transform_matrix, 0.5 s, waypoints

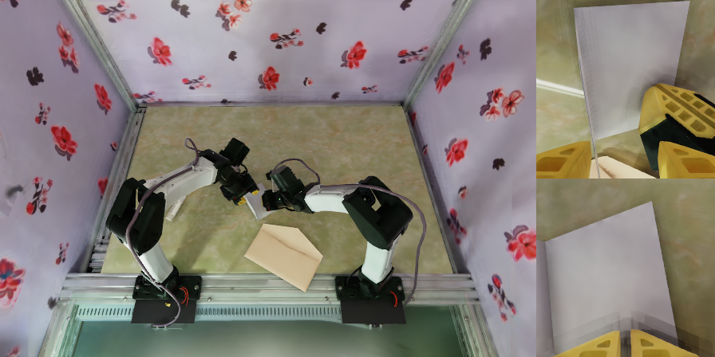R 289 7 15, 32 53 -79, 35 -84 -42, 3. L 276 64 77, 5 -38 -93, 48 -81 35, 34. Camera -160 -8 937, 50 1 -86, 0 -100 -1
right matrix: 0.881 0.350 0.318 0.289 0.141 -0.837 0.529 0.007 0.452 -0.421 -0.786 0.015; gripper: 0.003
left matrix: 0.879 0.475 0.046 0.276 0.456 -0.807 -0.375 0.064 -0.142 0.351 -0.926 0.077; gripper: 0.034

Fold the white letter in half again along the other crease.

right matrix: 0.896 0.342 0.282 0.283 0.160 -0.843 0.513 0.003 0.413 -0.415 -0.810 0.008
left matrix: 0.877 0.477 0.047 0.279 0.454 -0.794 -0.405 0.057 -0.156 0.377 -0.913 0.085
